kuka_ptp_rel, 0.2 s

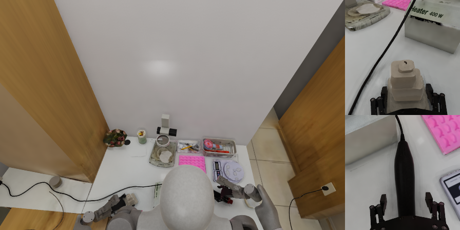R joints -32 51 12 -120 3 27 63, 274 -232 68, 20 54 -82, 94 -35 0, 71. L joints 55 35 -25 -93 -24 -24 -60, 184 326 24, 57 -68 -46, -77 -64 0, 70. Camera -102 51 1223, 66 4 -75, 9 -100 2

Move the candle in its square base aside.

R: PTP_REL {A1 1.46, A2 -0.36, A3 -2.82, A4 1.15, A5 -0.70, A6 -0.36, A7 -1.30}
L: PTP_REL {A1 3.72, A2 0.23, A3 -3.95, A4 -1.83, A5 -2.71, A6 0.11, A7 -2.06}
L: GRIP(70.6)
